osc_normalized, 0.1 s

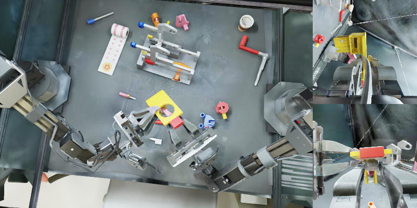R -105 -19 231, 76 63 17, 65 -76 -5, 21. L -87 28 234, 64 -77 -2, 35 26 90, 7. Camera -196 22 919, 19 1 -98, 9 -100 1

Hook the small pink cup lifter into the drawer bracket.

[0.000, 0.000, 0.002, 0.000, 0.000, 0.000, 1.00, -0.001, -0.002, -0.004, 0.000, 0.000, 0.000, 1.00]
